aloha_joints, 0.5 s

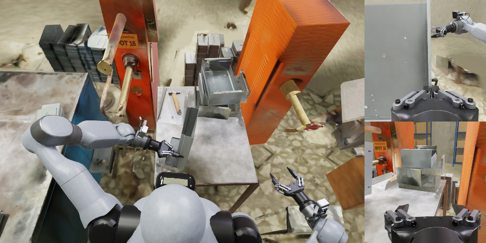R joints -109 66 98 117 42 -23 -66, 298 -453 216, 90 35 -26, 36 -93 0, 90. L joints 113 51 -49 -109 -97 -29 46, 349 -5 210, -17 -92 -35, -98 12 16, 3. Camera -100 -20 1181, 56 2 -83, 5 -100 1
[1.969, 0.893, -0.847, -1.899, -1.700, -0.503, 0.804, 0.03, -1.905, 1.144, 1.709, 2.035, 0.725, -0.393, -1.144, 1.00]

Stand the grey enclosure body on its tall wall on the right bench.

[2.253, 1.020, -1.114, -1.601, -1.685, -0.542, 0.936, 0.00, -1.905, 1.144, 1.709, 2.035, 0.725, -0.393, -1.144, 1.00]
